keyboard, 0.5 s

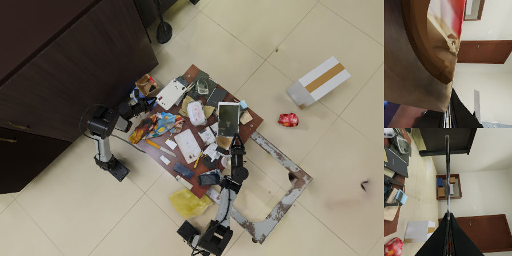R 206 1038 122, 1 1 100, 1 -100 1, 3. L -215 1218 355, 83 12 55, 9 -99 8, 6. Camera 1282, 0 99 15, 100 0 0

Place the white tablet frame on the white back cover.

R> x3 L> r10 l1 x6
